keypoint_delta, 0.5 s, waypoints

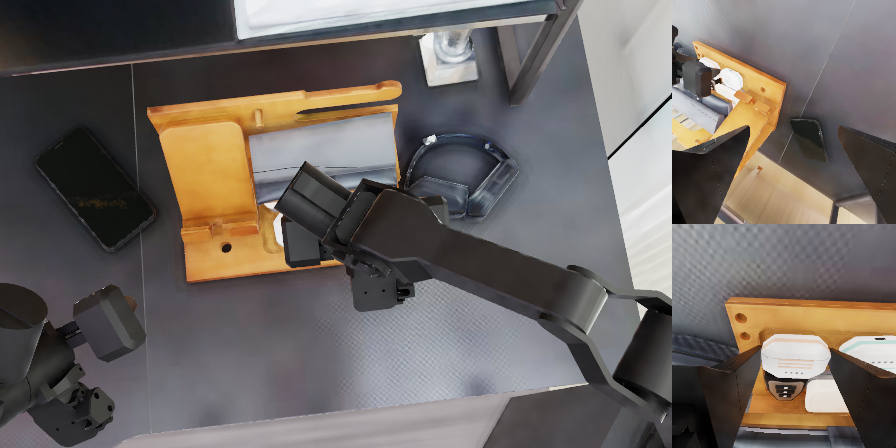R 30 932 239, -4 94 33, -99 0 -12, 58. L -246 812 107, 29 82 49, -83 47 -29, 82. Camera 961, 0 97 25, 100 0 0

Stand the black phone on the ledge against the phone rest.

R500499499513500501487500498 L500500500496502499504498501
